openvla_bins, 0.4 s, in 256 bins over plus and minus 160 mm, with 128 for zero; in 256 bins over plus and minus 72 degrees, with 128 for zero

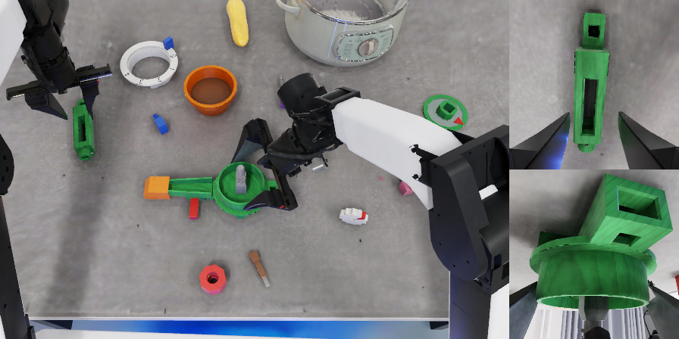R -22 25 731, -69 49 52, 27 85 -45, 84. L -322 -104 765, -1 52 85, 95 -27 17, 40. Camera 706, 2 -46 -89

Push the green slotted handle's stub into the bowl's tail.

128 128 128 128 128 128 123 122 123 131 128 131 133 116
